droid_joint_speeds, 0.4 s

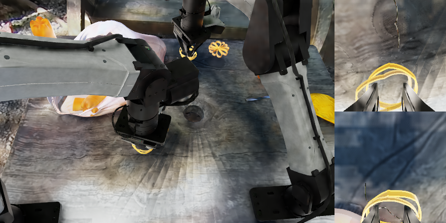R joints 25 145 136 -84 -1 90, 432 -111 60, -4 0 -100, -91 -42 4, 24. L joints -63 105 74 -62 1 -44, 144 28 64, -3 4 -100, -32 -95 -3, 25. Camera -76 8 566, 51 -7 -86, -8 -100 4

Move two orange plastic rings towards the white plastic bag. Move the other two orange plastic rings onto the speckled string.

[0.00, 0.01, 0.02, -0.02, -0.01, -0.01, 0.73, 0.00, 0.01, 0.01, 0.00, 0.01, 0.00, 0.74]
